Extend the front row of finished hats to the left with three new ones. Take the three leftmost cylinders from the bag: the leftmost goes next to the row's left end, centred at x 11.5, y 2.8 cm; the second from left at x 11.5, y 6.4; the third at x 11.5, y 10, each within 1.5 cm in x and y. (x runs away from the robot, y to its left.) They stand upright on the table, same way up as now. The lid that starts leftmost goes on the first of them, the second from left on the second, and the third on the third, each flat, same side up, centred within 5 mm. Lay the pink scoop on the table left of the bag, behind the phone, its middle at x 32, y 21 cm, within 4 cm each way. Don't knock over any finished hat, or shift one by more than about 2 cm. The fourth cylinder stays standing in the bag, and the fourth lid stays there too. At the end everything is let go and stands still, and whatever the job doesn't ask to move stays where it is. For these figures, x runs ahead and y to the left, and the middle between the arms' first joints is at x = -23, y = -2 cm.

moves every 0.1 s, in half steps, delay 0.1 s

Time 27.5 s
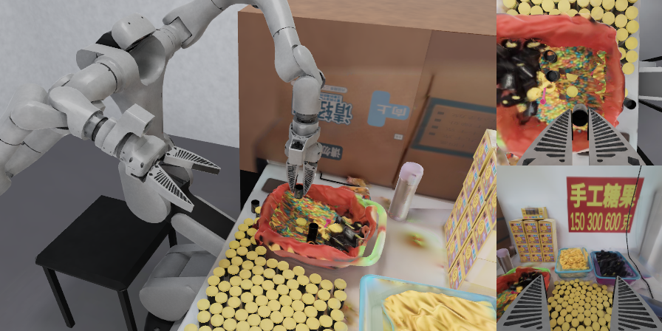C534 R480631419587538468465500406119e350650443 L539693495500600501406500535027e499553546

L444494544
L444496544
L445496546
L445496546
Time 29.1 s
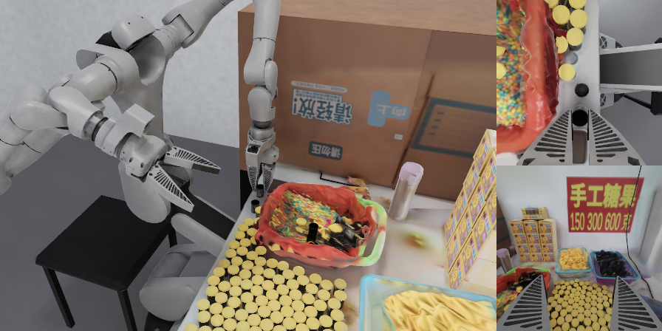C534 R480631419587538468465500406119e350650443 L512712519501600500406500535027e504551557

L499528496
L499524496
L499514496
L499512496
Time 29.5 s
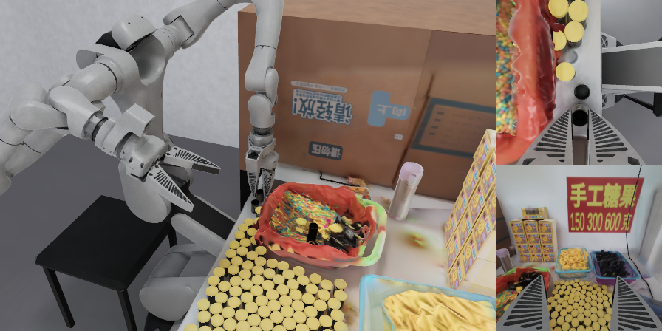C534 R480631419587538468465500406119e350650443 L512716519500600500406500535027e506554555

L500514496
L501516497
L499516498
L499516496
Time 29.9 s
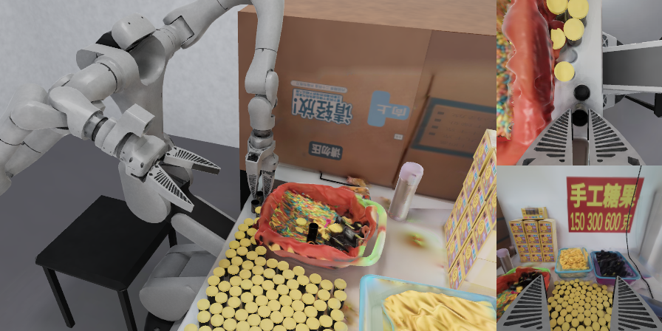C534 R480631419587538468465500406119e350650443 L512718519500600500406500535027e507556554

L499510496500500500514
L500506496500500500510
L500504496500500500505
L499504498
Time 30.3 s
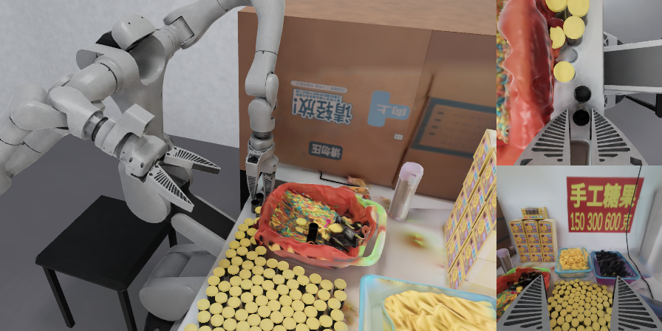C534 R480631419587538468465500406119e350650443 L512720518501600501406500535036e507557554

hold
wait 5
L500472500
L500444500
L502408499
